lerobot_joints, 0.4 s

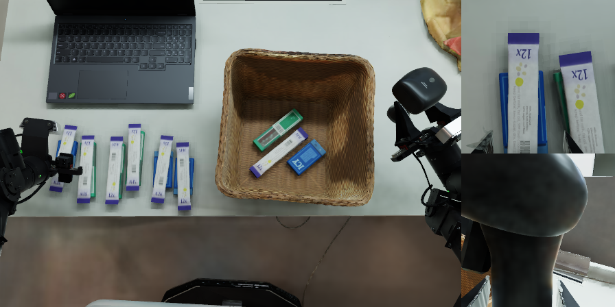R joints -16 111 54 75 -48 13, 496 -295 224, 81 57 17, 58 -82 0, 46. L joints 19 97 66 -34 9 23, 377 416 61, 43 -3 -90, -7 -100 0, 50. Camera 214 24 914, 23 1 -97, 6 -100 0
{"right_j1.pos": -15.8, "right_j2.pos": 111.0, "right_j3.pos": 54.2, "right_j4.pos": 74.8, "right_j5.pos": -48.4, "right_j6.pos": 12.7, "right_grip.pos": 53, "left_j1.pos": 18.8, "left_j2.pos": 97.4, "left_j3.pos": 66.1, "left_j4.pos": -33.9, "left_j5.pos": 9.3, "left_j6.pos": 23.0, "left_grip.pos": 57}

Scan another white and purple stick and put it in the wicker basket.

{"right_j1.pos": -15.8, "right_j2.pos": 111.0, "right_j3.pos": 54.2, "right_j4.pos": 74.8, "right_j5.pos": -48.4, "right_j6.pos": 12.7, "right_grip.pos": 1, "left_j1.pos": 18.8, "left_j2.pos": 97.4, "left_j3.pos": 65.9, "left_j4.pos": -33.3, "left_j5.pos": 10.1, "left_j6.pos": 23.4, "left_grip.pos": 57}
